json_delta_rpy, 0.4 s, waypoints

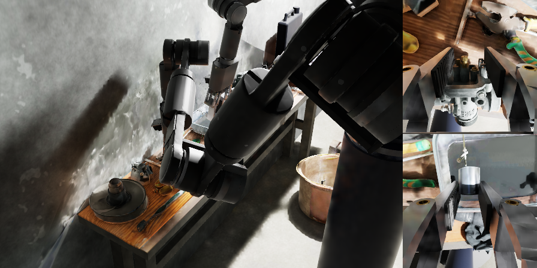R 511 -113 72, 21 -2 -98, -9 -100 0, 22. L 505 97 44, 9 -13 -99, 37 -92 16, 37. Camera -120 886 774, 47 -69 -55, -83 -56 0

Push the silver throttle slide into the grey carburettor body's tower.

{"right": {"position": {"x": -1.8, "y": 1.4, "z": 8.0}, "rotation": {"roll": 0.6, "pitch": -0.1, "yaw": -0.1}, "grip": 0.21}, "left": {"position": {"x": 0.7, "y": 0.6, "z": 2.6}, "rotation": {"roll": -0.3, "pitch": 0.2, "yaw": 0.0}, "grip": 0.00}}
